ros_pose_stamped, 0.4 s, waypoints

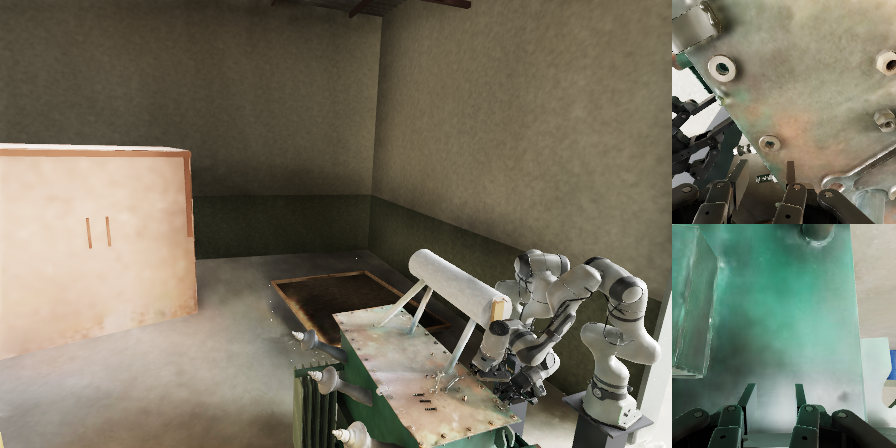R 385 61 -60, 93 9 -35, -10 100 0, 35. L 461 36 51, -16 -34 -93, 90 -43 0, 35. Camera 1491 1113 1097, -31 -92 -26, -95 32 0
right_pose: {position: {x: 0.3847, y: 0.0609, z: -0.0604}, orientation: {x: -0.039, y: 0.820, z: 0.028, w: 0.571}}
right_gripper: {position: 0.0353}
left_pose: {position: {x: 0.4606, y: 0.0358, z: 0.0514}, orientation: {x: 0.829, y: 0.526, z: -0.161, w: 0.100}}
left_gripper: {position: 0.0354}

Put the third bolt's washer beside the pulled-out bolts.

right_pose: {position: {x: 0.3848, y: 0.0608, z: -0.0605}, orientation: {x: -0.039, y: 0.820, z: 0.027, w: 0.571}}
right_gripper: {position: 0.0356}
left_pose: {position: {x: 0.4525, y: 0.0254, z: 0.0136}, orientation: {x: 0.829, y: 0.526, z: -0.160, w: 0.102}}
left_gripper: {position: 0.0352}
